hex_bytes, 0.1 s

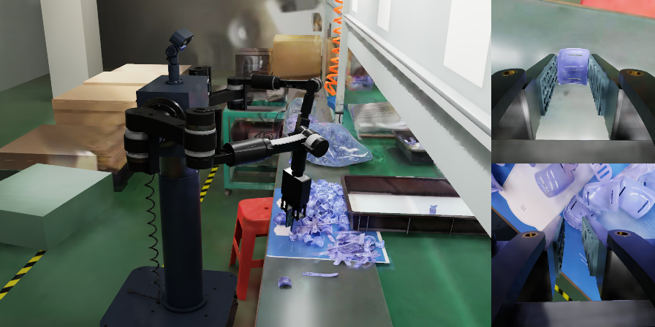R 156 797 1575, -5 98 20, 62 19 -76, 16. L 221 796 2236, -20 98 -1, -4 0 100, 28. Base. Camera 856, 0 34 94, 100 0 0

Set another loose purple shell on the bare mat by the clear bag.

8C766985084F848738C86800800800800800800C80800801806
